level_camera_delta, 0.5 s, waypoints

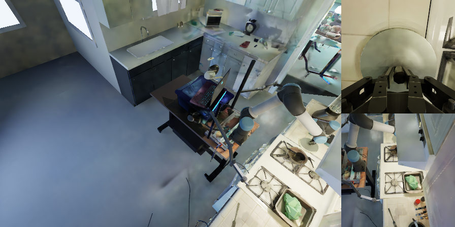R 1311 1361 780, -1 100 0, -70 -1 -72, 19. Camera 1412, 0 77 64, 100 0 0

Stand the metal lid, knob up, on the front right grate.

R496422495500500499481
